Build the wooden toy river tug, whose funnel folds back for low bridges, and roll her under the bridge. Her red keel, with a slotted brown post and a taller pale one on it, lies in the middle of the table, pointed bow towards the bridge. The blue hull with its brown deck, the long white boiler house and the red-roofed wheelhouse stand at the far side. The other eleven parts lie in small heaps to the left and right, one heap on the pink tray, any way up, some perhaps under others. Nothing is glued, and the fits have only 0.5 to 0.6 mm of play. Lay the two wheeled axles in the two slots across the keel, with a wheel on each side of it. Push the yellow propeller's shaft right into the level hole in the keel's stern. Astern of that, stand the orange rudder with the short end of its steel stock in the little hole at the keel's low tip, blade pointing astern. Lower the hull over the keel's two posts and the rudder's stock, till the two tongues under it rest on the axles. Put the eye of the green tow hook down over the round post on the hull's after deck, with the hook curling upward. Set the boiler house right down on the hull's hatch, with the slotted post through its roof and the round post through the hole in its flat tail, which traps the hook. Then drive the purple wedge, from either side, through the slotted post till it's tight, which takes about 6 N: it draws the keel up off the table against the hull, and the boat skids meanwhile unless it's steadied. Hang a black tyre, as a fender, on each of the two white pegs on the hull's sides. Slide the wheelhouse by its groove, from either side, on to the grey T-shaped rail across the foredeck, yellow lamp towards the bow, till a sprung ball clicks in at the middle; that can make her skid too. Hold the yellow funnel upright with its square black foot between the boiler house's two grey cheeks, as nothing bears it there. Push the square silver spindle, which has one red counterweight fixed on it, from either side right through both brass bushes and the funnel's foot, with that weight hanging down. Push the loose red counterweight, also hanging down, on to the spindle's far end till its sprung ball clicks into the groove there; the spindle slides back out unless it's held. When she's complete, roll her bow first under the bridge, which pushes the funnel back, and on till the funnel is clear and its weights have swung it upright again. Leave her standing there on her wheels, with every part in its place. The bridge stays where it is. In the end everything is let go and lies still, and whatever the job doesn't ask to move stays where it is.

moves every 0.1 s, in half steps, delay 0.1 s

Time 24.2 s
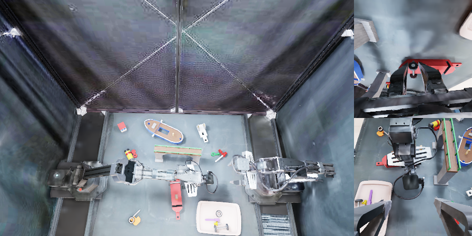C564 R562751304434575500498499400066 L514806306476597507508509401029

L497504500501494506490
L496506499
L497506497
L498506496
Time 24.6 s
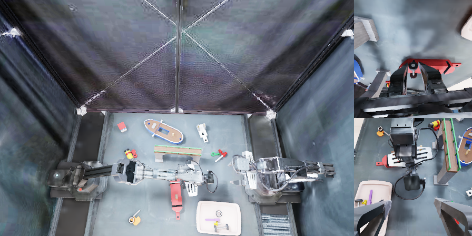C564 R562751304434575500498499400066 L514806306474596507509509401029

L498508496
L498508496
L498508496
L498508499
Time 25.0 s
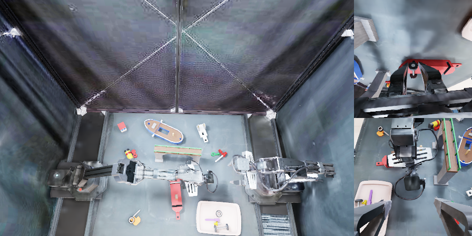C564 R562751304434575500498499400066 L514806306474596506509509401029

L497508500
L497510500
L497508500
L496510499
L496512499
L496518499
L494522498499498504490
L494524498501498506490
L494524501501498506490
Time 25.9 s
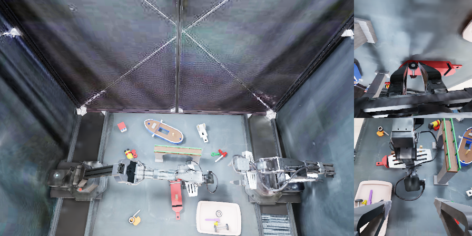C564 R562751304434575500498499400066 L514808306474596506509509401029

L498514499
L497508497
L498504499
L498504499
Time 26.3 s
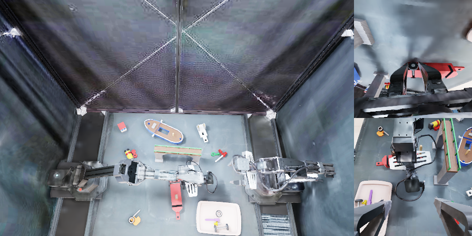C564 R562751304434575500498499400066 L514810306472596506509509401029

hold
hold
L498504499
hold
L498502499500500500514
L498502499500500503508
L498502499500500503506
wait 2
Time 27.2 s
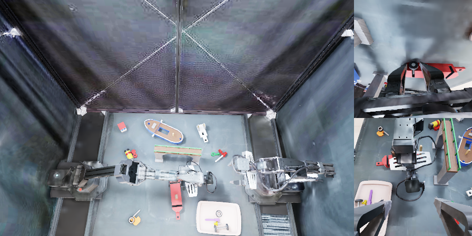C564 R562751304434575500498499400066 L513811306471595506510509401037

L501496498
R485518477495496496500 L501496498
R471532456492494491500
R466540444489492488500
R469544436489490488487 L503492500
